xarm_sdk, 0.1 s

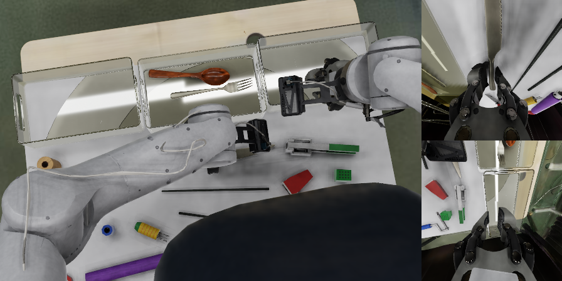R 410 -210 158, 21 25 -94, 98 -4 21, 19. L 328 11 12, 0 0 -100, -100 2 0, 11. Camera 187 34 1117, 16 -2 -99, -15 -99 0
right.set_servo_cartesian([409.8, -210.4, 158.0, 167.5, -14.8, 90.9])
right.set_gripper_position(130)
left.set_servo_cartesian([327.8, 11.0, 11.7, -179.8, 0.0, -91.3])
left.set_gripper_position(80)

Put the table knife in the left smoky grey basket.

right.set_servo_cartesian([410.0, -210.4, 158.1, 167.5, -14.8, 90.9])
right.set_gripper_position(129)
left.set_servo_cartesian([326.9, 11.6, 24.7, -179.9, 0.1, -91.4])
left.set_gripper_position(0)
